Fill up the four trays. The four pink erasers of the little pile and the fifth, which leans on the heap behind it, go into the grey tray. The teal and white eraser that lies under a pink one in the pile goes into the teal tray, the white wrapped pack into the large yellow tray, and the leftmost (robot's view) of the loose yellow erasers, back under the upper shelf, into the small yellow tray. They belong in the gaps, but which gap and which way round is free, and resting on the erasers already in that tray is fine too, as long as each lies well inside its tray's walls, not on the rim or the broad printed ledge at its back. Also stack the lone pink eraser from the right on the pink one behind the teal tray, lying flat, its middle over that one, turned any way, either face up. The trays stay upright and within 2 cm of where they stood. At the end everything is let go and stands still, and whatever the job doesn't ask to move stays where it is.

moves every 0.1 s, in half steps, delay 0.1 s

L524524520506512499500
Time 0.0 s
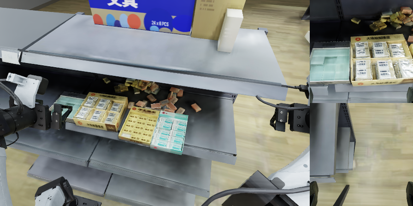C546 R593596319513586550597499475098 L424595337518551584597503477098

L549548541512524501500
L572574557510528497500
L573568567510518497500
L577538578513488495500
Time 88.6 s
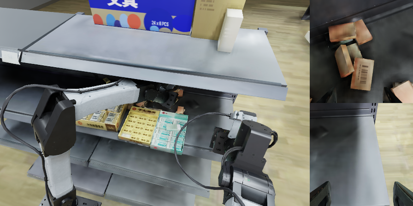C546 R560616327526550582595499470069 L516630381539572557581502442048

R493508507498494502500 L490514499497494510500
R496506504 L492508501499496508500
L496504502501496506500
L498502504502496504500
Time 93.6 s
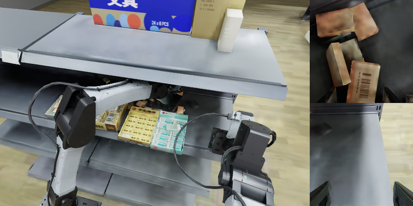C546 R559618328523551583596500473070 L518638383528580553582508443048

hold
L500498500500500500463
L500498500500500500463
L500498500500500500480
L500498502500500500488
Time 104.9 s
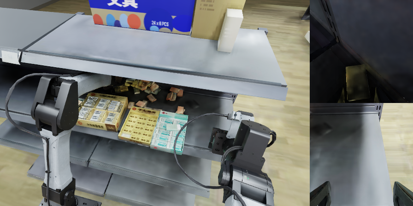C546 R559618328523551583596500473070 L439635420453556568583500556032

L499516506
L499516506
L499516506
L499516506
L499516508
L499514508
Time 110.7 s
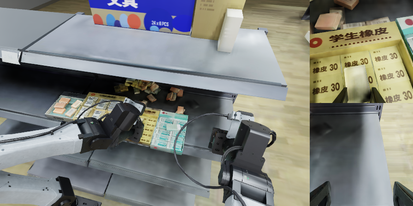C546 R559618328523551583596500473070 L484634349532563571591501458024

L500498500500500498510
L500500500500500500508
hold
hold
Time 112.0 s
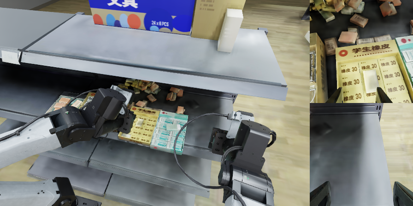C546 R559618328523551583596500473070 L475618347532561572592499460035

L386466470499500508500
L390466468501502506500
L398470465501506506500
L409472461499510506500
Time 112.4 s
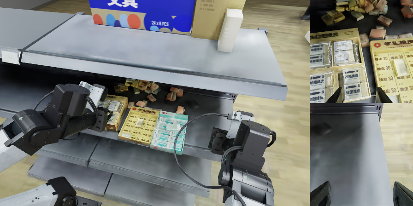C546 R559618328523551583596500473070 L458611345529559575594499465035

L424476464497512506516
L438478466492516505516
L444484480491508507528
L442480488494500505520
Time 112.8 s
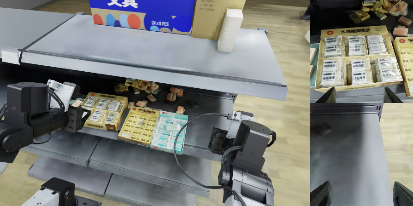C546 R559618328523551583596500473070 L439606341523558578596500472050

L471484491496504504510
L495492494496510502500
L513496495496514502500
L512494497498510500500
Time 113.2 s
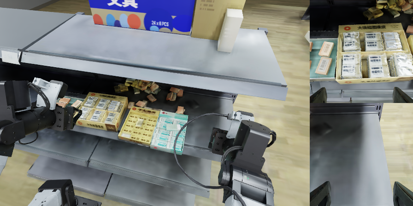C546 R559618328523551583596500473070 L431604340518560578597501476069

L508490497500508500500
L506488497502506500500
L504490500
L502496500
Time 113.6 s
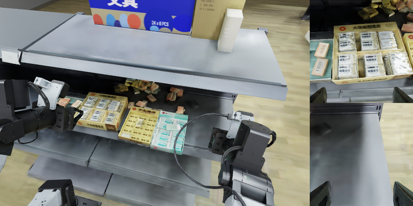C546 R559618328523551583596500473070 L432604340521560577596501473069

hold
hold
hold
hold
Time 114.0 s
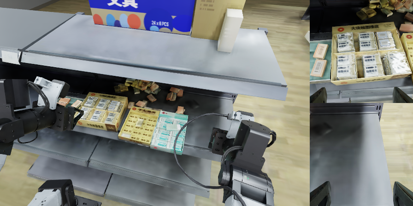C546 R559618328523551583596500473070 L433603340522560577596501472069

hold
hold
hold
hold
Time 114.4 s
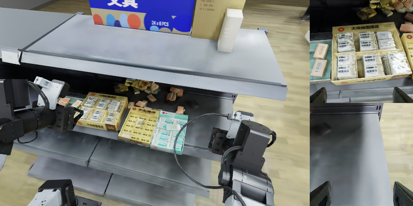C546 R559618328523551583596500473070 L432603340522560577596501472069

hold
hold
hold
hold
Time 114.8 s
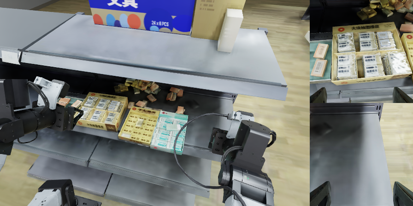C546 R559618328523551583596500473070 L432603340522560577596501472069

hold
hold
hold
hold
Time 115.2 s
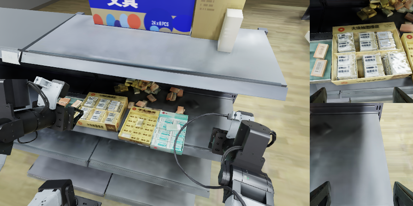C546 R559618328523551583596500473070 L432603340522560577596501472069

done
